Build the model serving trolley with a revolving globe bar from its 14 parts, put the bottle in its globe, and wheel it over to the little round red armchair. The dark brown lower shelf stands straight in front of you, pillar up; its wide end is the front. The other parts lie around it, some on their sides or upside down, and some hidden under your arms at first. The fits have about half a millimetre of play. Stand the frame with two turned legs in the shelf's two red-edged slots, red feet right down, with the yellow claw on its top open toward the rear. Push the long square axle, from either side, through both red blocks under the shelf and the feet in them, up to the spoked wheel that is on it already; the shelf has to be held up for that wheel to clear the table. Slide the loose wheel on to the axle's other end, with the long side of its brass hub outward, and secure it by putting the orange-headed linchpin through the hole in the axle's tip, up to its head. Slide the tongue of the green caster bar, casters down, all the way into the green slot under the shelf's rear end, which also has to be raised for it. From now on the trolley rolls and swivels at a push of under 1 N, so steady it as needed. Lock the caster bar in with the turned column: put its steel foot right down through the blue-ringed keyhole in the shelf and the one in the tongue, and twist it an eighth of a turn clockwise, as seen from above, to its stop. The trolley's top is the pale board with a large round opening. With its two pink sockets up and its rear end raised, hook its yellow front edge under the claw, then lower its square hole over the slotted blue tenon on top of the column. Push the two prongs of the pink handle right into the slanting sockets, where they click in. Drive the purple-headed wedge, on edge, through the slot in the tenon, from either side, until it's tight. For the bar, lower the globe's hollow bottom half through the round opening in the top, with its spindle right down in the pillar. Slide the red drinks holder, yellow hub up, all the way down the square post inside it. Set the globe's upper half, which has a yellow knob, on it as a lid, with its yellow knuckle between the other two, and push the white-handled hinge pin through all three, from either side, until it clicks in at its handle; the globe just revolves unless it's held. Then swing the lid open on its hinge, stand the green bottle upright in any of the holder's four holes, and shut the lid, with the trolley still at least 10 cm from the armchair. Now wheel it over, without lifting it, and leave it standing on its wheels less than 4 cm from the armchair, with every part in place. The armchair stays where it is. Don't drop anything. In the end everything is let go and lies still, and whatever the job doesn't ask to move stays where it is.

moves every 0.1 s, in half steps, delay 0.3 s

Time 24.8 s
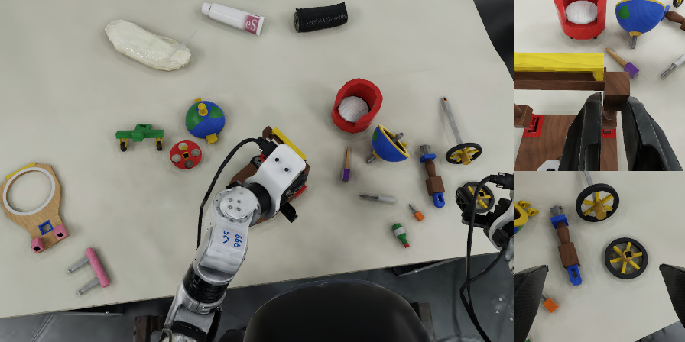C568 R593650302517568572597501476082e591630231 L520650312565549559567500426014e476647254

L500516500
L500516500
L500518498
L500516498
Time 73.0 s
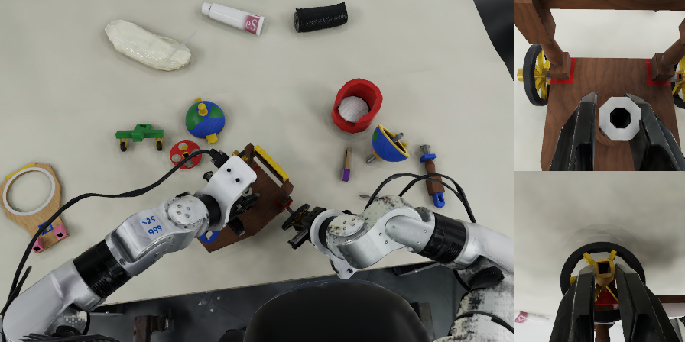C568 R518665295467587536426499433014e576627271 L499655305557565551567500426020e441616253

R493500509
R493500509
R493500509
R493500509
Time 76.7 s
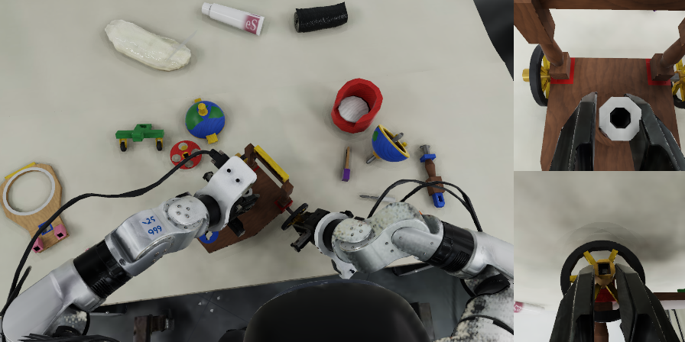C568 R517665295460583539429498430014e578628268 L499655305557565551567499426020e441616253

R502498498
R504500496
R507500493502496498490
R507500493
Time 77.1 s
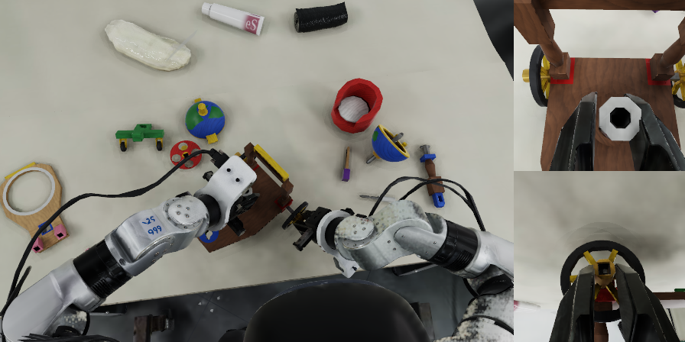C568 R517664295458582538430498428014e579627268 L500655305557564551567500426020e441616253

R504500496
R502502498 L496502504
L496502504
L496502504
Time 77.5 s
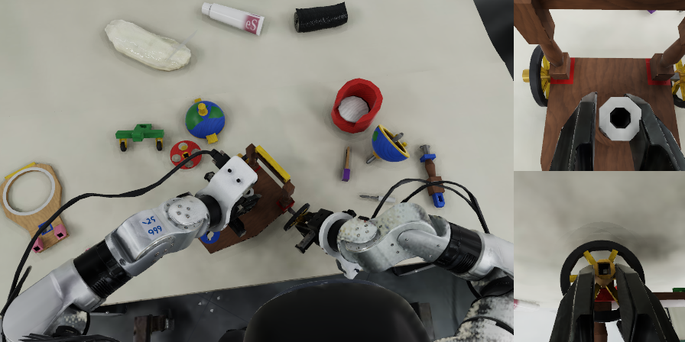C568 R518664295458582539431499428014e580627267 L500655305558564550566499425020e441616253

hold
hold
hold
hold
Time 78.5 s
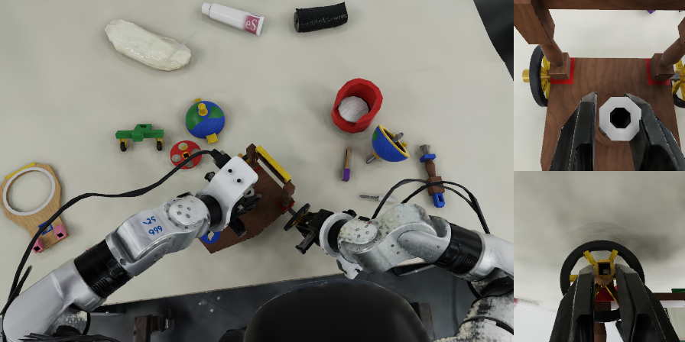C568 R518664295458582539432499427014e580627267 L500655305558564550566499425020e442616253

R502500496500504500490
R500500498500506502490
hold
hold
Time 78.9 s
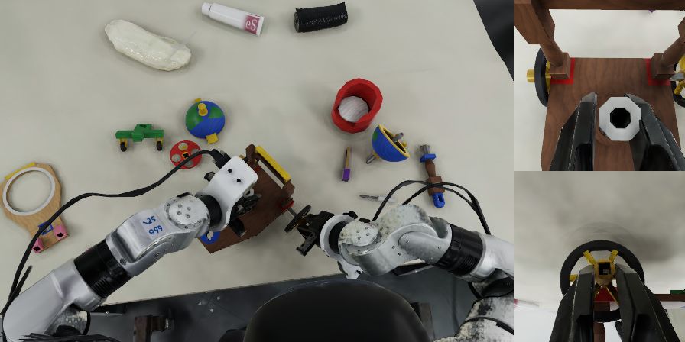C568 R519664294459582539431500427014e580627267 L500655305558565550566499425020e441616253

R498498502 L504498496
R496496504 L515498490498506496490
R498496504 L513498491498506496490
R498498502 L509500493
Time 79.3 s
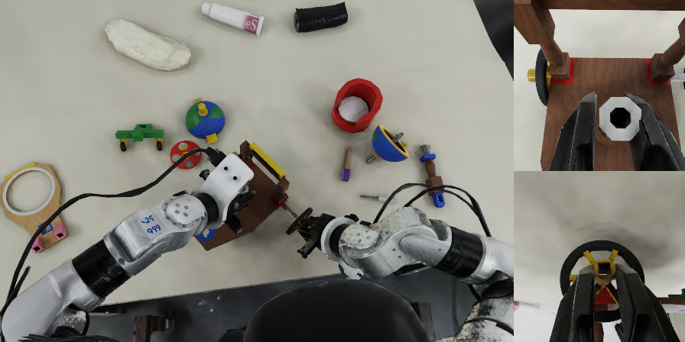C568 R519665293459583539431500428014e580627266 L498655306554565553569502427020e441616253

L506500497
hold
hold
hold
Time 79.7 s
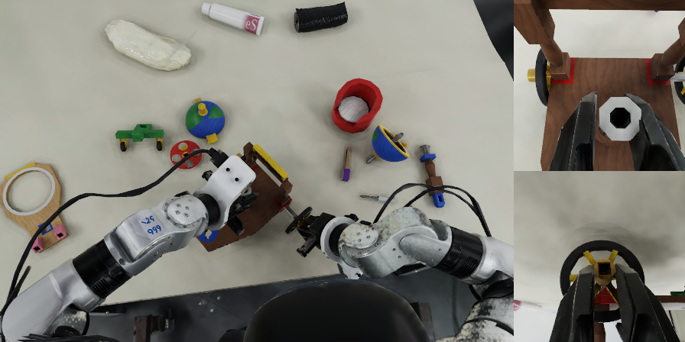C568 R519665293459582539430499429014e580627266 L499655306557565551567500426020e441616253

hold
R500500500498504500490
R500500500494506499490
R498500502494504499490
R496502504
R493502505
R495502507
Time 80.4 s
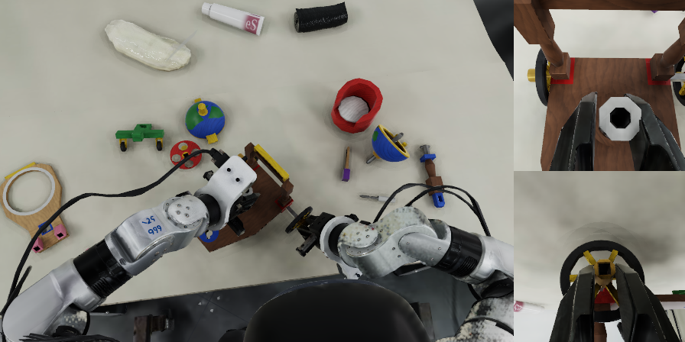C568 R519664293460583539429498430014e580627267 L500655305557564551567500425020e441616253

R493500507
R493500507
R493500509
R493502509
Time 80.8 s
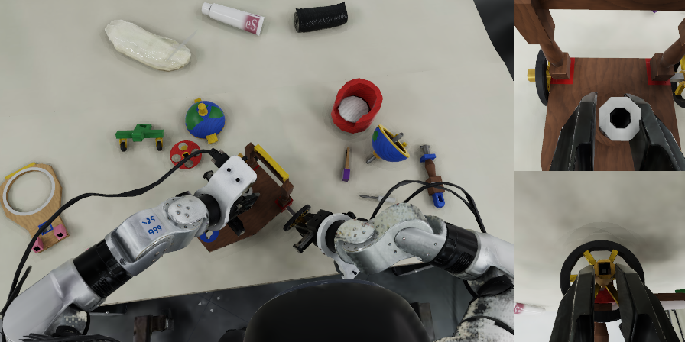C568 R518665294460583539428498431014e579627268 L500655305557564551567500425020e441616253

R495502505
hold
hold
hold
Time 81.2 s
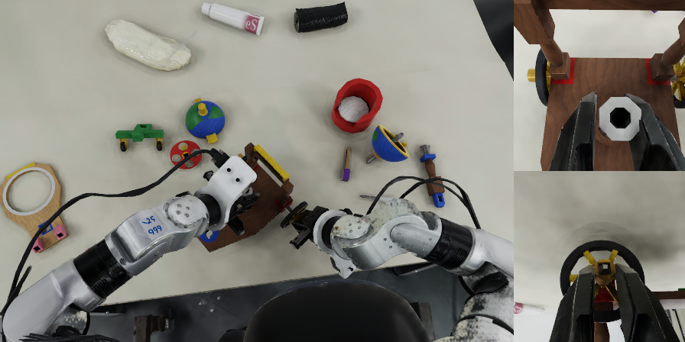C568 R517665296460583539428498431014e577627269 L500655305557564551567500425020e441616253

R498500504
R497500506500502500490
R495500507
R493500507
R493500509
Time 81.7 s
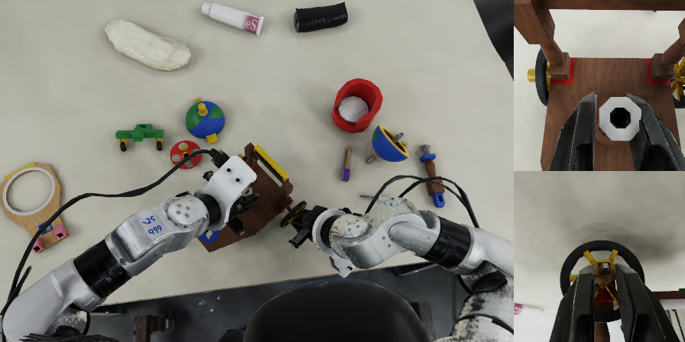C568 R516665296460584538428498431014e577627269 L499655305557565551567500425020e441616253

R493500509
R493500509
R495500507
R497500506
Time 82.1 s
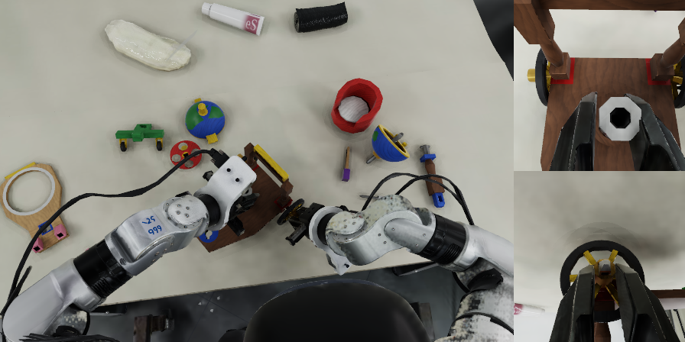C568 R515665297461584538427498431014e576628270 L499655305557565551567500426020e441616253

hold
hold
hold
hold
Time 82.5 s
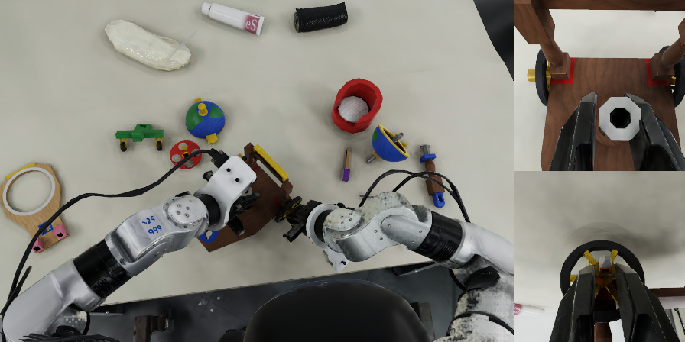C568 R514665298461584538427497431014e575628271 L499655305557565551567500426020e441616253

R500500500500500500517
R500498500500500500517
R500498500500500500513
hold
hold
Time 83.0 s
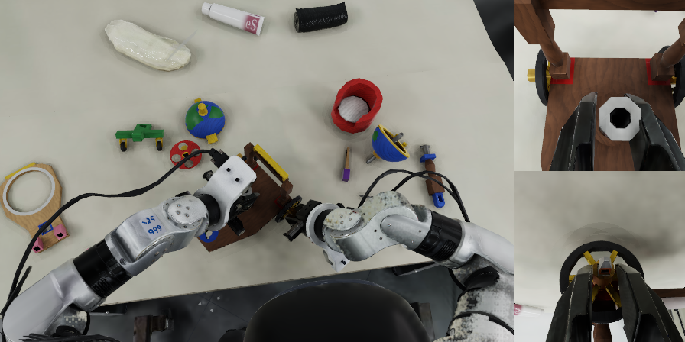C568 R514665298461584538427497431017e575628271 L499655305557564551567500426020e441616253

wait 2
R509478491
R520458482
R531446475493506507500
R537450476486514513500
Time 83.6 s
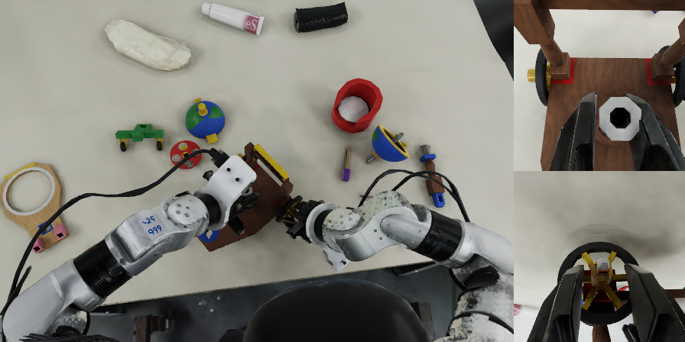C568 R514665298461584538428497431030e575628271 L500655306557564551567500426020e441616253

R534470484478522518500
R525486489473526521500
R521498496471528525500
R522500501471530525500
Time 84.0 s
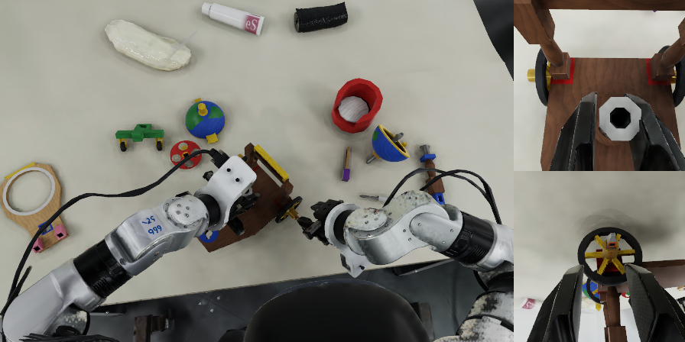C568 R521657296460584537423492436030e581622269 L500655305557565551567500425020e441616253

R522502503471532525500
R520500502471530525500
R520500502473530525500
R520500502473530525500
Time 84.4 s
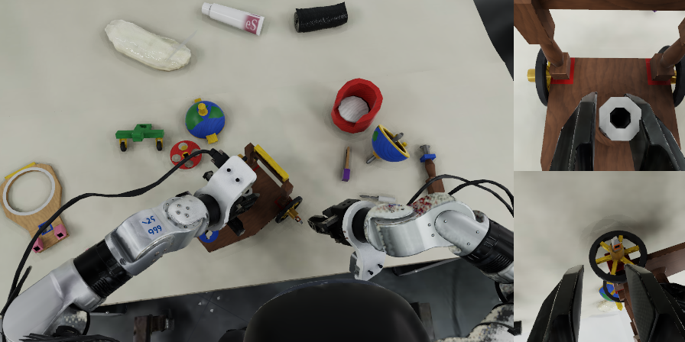C568 R525656294456584531417474450030e586621264 L500655305557565551567500425020e441616253

R520500504473532525495
R520500504473532525495
R522500505473532525500
R522498505475530525500
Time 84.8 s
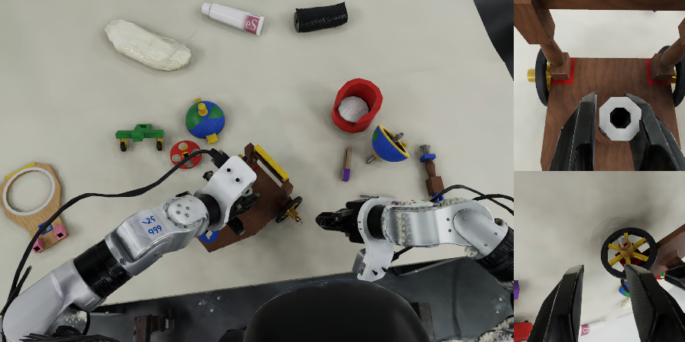C568 R528657294448582525415453475029e589620258 L500655305557565551567500425020e441616253

R523498507475530525500
R523498507475532525500
R525498507475532525500
R525496507477532526500
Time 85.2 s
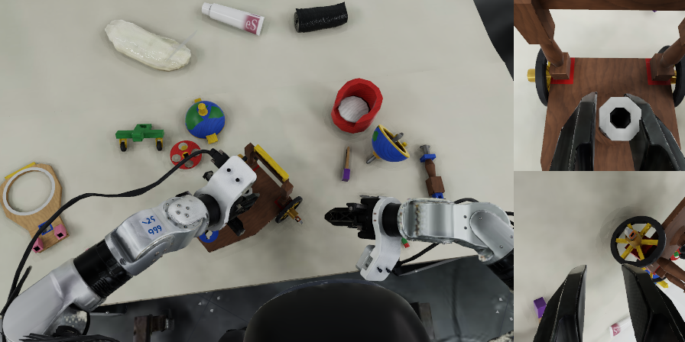C568 R531658294442578522419441497026e591620254 L500655305557565551567500425020e441616253

R527496509477534526500
R527496509477534527500
R529496511477534527500
R531496510477532526500
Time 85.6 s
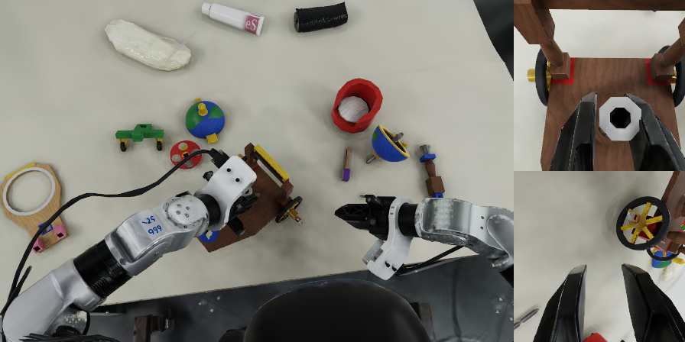C568 R536658295434572523432430524026e593619249 L500655305557565551567500425020e441616253

R533498510479534526500
R533498508479534526500
R535498508479534526500
R537498510479534526500
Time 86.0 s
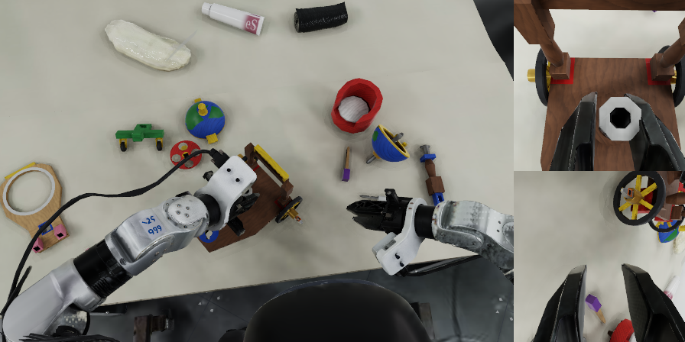C568 R541659296428564527451426546026e594618246 L500655305557564551567500425020e441616253

R539500509479534526500
R541500507479534526500
R542500505479534526500
R542500505481534526500
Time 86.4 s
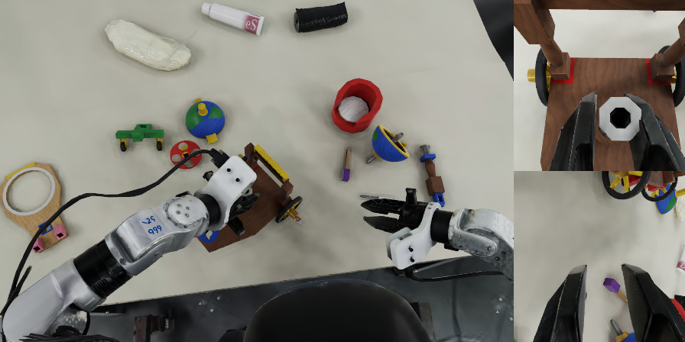C568 R546660297426558534473428564026e595618242 L500655305557564551567500425020e441616253

R544502505481534526500
R544502503481536526500
R544504501481536526500
R544506499481534526500
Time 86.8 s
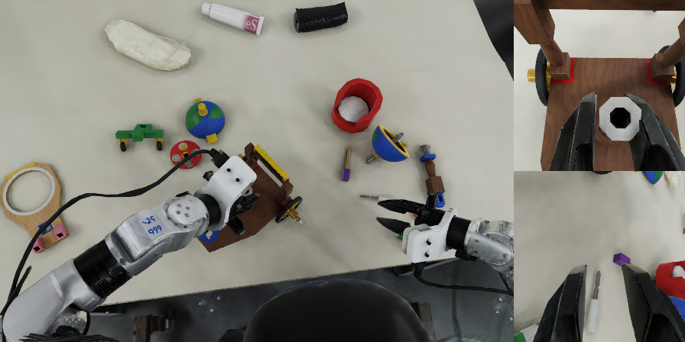C568 R553661298425552542498435576026e596618239 L500655305557564551567500425020e441616253

R546506499481536528500
R549510496481534528500
R549512492481534526500
R549512492481534526500
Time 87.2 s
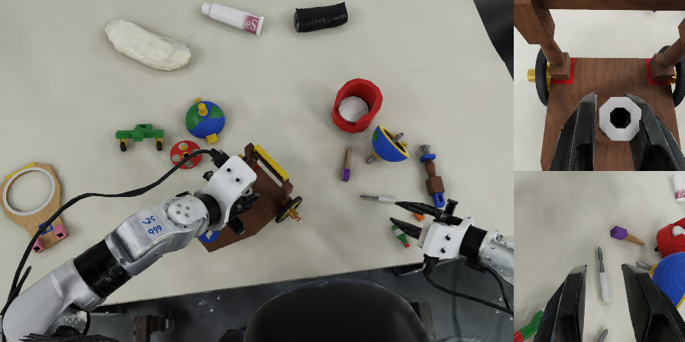C568 R560662298428546552524446581026e596618236 L500655305557564551567500425020e441616253

R548514487479534526500
R548514487481534528500
R546518485479534528500e493514471
R544518485481534526500
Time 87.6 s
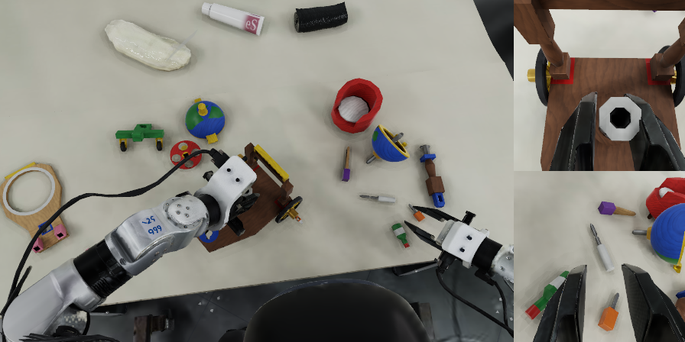C568 R568664297432541561548461579026e595620232 L500655305557564551567500425020e441616253

R534512488486524516500
R529510489488520515500
R528512487488518515500
R528514487488518515500
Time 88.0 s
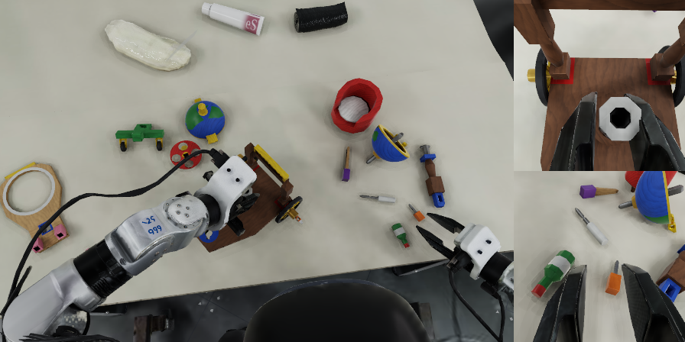C568 R574667295438537570567479571026e594622228 L500655305557564551567500425020e441616253

R522512486491516511500
R517514492491514511500
R510516497491514511500
R510520499490514513500
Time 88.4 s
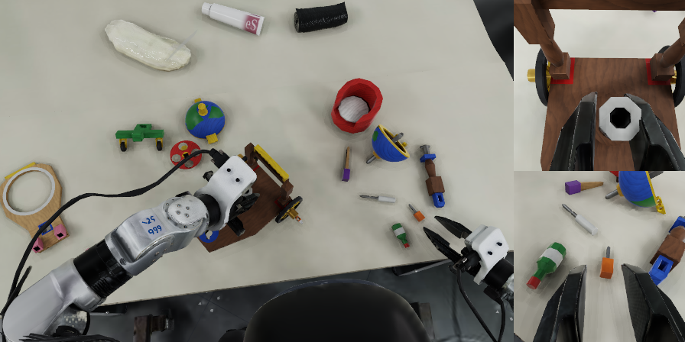C568 R577668294442535574576489564026e593624227 L500655305557564551567500425020e441616253

R509522495489512511500
R507518493491508507500
R505512491492504501500
R505510491
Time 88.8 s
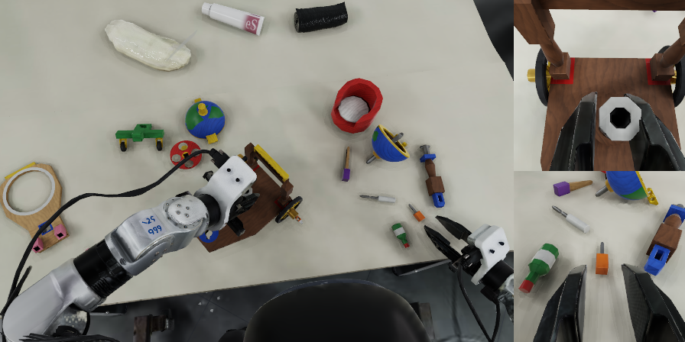C568 R578670295446533577581497558026e592625226 L500655305557564551567500425020e441616253

R505508489
R505506491
R503506490
R503504492
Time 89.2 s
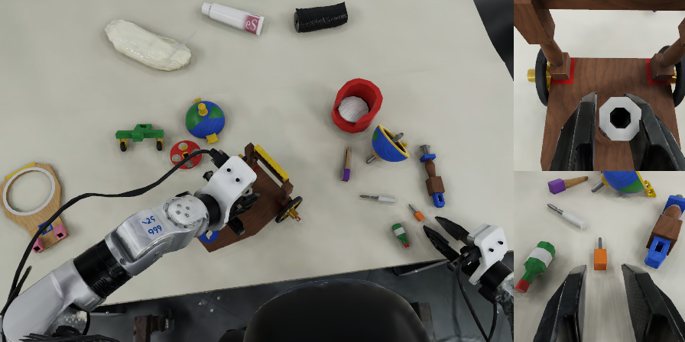C568 R578671295447534578582500557026e592626226 L500655305557564551567500425020e441616253

R500502496
hold
hold
hold
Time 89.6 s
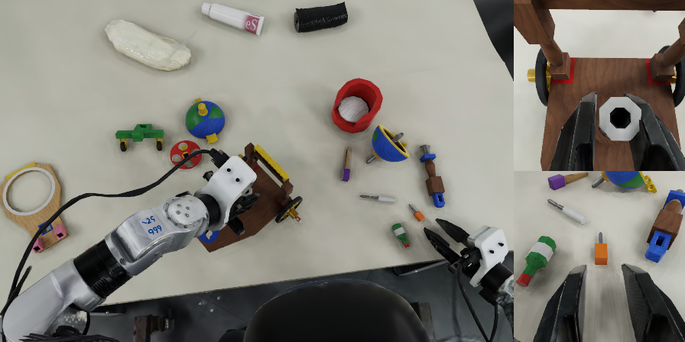C568 R579672294447535577583501556026e592625226 L500655305557564551567500425020e441616253

R493502509
R488504519
R486508520500500498500
R486510515
R489510511
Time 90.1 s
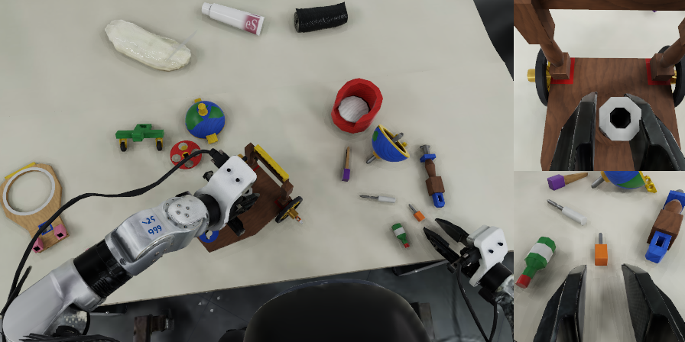C568 R578671295447535577583500556026e592626226 L500655305557564551567500425020e441616253

R489510511
R489510511
R491510509
R493512509
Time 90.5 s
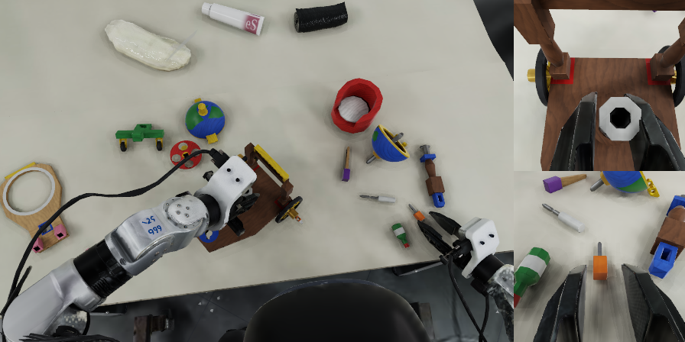C568 R576672298447535578583499556026e592627228 L500655305557564551567500425020e441616253

R495510507
R498508504
R500506500
R500504500
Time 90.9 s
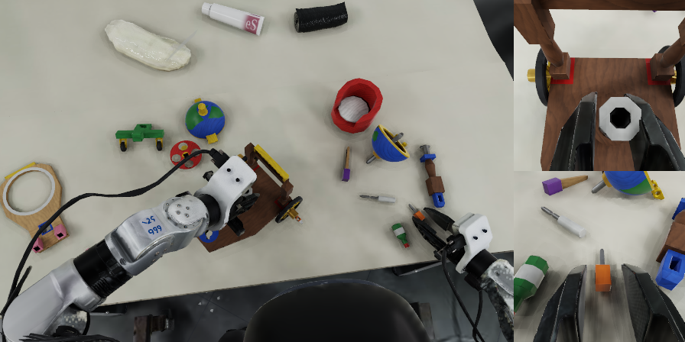C568 R575673300447535577582500557026e592628230 L500655305557564551567500425020e441616253

hold
hold
hold
hold
hold
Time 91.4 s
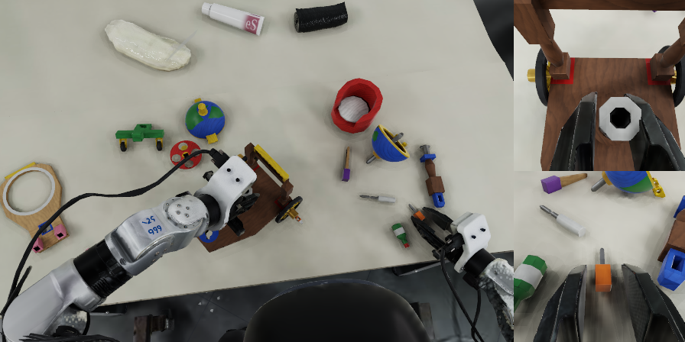C568 R575674300447535577583500556026e591628230 L500655305557564551567500425020e441616253

R500500500500500500475
R500500500500500500475
R500500500500500500489
R500500500500500500491
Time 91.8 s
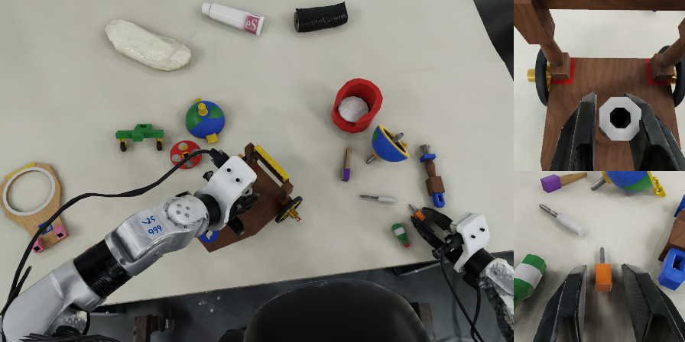C568 R575674300447535577583500556019e591629230 L500655305557564551567500425020e441616253

R500500500500502500491
R500500500500500500491
hold
hold
hold
